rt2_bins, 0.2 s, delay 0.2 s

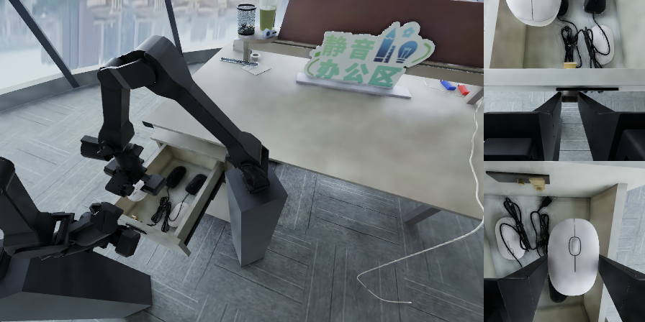R 174 31 -98, 3 15 -99, 67 73 13, 54. L 57 94 -132, 36 -33 -87, -67 -74 0, 16. Camera -266 -167 471, 58 -23 -78, -36 -93 0

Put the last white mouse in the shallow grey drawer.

0 124 123 103 128 128 128 140 128 128 128 128 128 128 255
